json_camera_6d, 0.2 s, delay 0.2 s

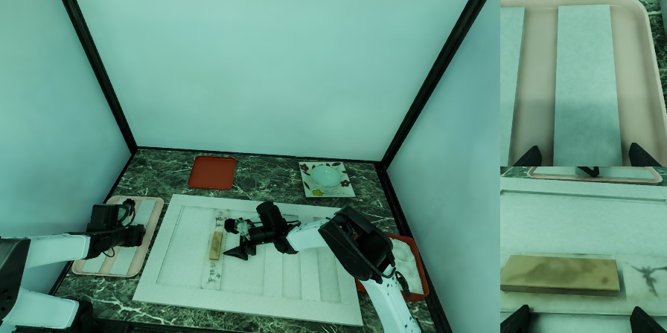R -73 253 858, -91 26 33, 4 -73 68, 80. L -405 225 881, 3 12 99, 100 6 -4, 72. Camera 817, 1 -70 -72
{"right": {"position": [-0.073, 0.253, 0.858], "rotation": [-0.423, -0.631, -0.651, 0.038, -0.730, 0.683], "gripper": 0.080}, "left": {"position": [-0.405, 0.225, 0.881], "rotation": [0.069, -0.991, 0.114, 0.997, 0.064, -0.042], "gripper": 0.072}}

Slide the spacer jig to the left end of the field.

{"right": {"position": [-0.119, 0.252, 0.872], "rotation": [-0.458, -0.650, -0.606, 0.091, -0.713, 0.695], "gripper": 0.080}, "left": {"position": [-0.402, 0.216, 0.884], "rotation": [0.067, -0.995, 0.073, 0.997, 0.064, -0.042], "gripper": 0.072}}
